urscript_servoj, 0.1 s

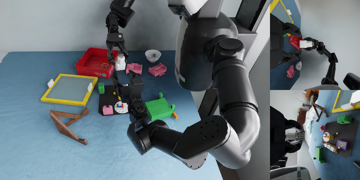R joints -139 -36 156 -109 97 25 -42, 385 -5 240, -19 82 -54, -96 -27 -9, 46. L joints 98 104 59 -118 60 -44 -20, 367 64 244, 26 -96 13, -96 -28 -9, 60. Camera 315 703 724, -1 -73 -68, -100 1 0
servoj([-2.4194, -0.6272, 2.7221, -1.9081, 1.6868, 0.4345, -0.7289]) # right
rq_move(129) # right
servoj([1.7152, 1.8185, 1.0227, -2.0586, 1.0457, -0.7618, -0.3494]) # left
rq_move(90) # left

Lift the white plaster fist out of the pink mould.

rq_move(255) # right
servoj([1.7012, 1.8286, 1.0302, -2.0808, 1.0391, -0.7271, -0.3213]) # left
rq_move(84) # left
